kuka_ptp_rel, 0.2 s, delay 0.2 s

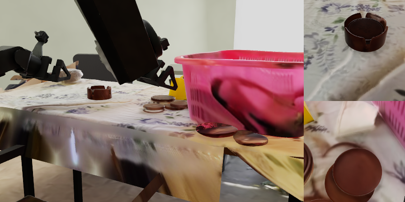R joints -40 -3 51 -58 -34 -69 33, 590 -82 81, 70 -33 -63, -43 -90 0, 81. L joints -5 -4 1 105 4 1 -33, 438 227 107, 92 1 -40, 1 -100 -1, 100. Camera -320 -555 250, 85 49 -21, 50 -87 0

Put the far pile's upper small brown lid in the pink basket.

R: PTP_REL {A1 -0.23, A2 -0.34, A3 -1.03, A4 1.74, A5 -0.63, A6 1.40, A7 -1.38}
R: GRIP(81.0)
L: GRIP(99.3)
